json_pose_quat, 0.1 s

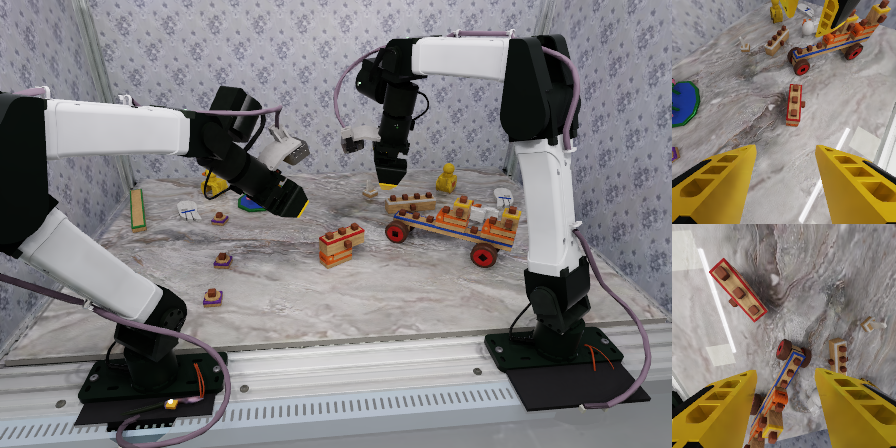R 337 -90 169, 13 11 -99, 98 -14 12, 58. L 241 104 168, 43 -58 -69, -81 -59 -1, 59. Camera -441 78 510, 86 -8 -50, -9 -100 0
{"right": {"position": [0.337, -0.090, 0.169], "rotation": [0.003, 0.749, 0.657, 0.085], "gripper": 0.058}, "left": {"position": [0.241, 0.104, 0.168], "rotation": [0.174, 0.819, -0.418, 0.352], "gripper": 0.059}}

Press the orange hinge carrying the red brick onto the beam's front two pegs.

{"right": {"position": [0.302, -0.026, 0.129], "rotation": [-0.001, 0.604, 0.797, 0.015], "gripper": 0.059}, "left": {"position": [0.207, 0.192, 0.188], "rotation": [0.115, 0.894, -0.327, 0.285]}}
